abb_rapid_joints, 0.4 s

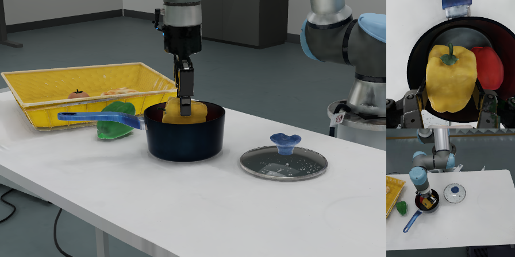R joints 123 -109 -101 -60 90 41, 557 201 104, 0 1 -100, -14 -99 -1, 58. Camera 835 1411 479, -23 -92 -32, -97 24 -1
MoveAbsJ [122.9,-108.6,-101.1,-60.3,90.0,40.6], vmax, fine, tool0;
g_MoveTo 58.2;

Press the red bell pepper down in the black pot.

MoveAbsJ [122.9,-110.0,-102.5,-57.5,90.0,40.7], vmax, fine, tool0;
g_MoveTo 18.1;
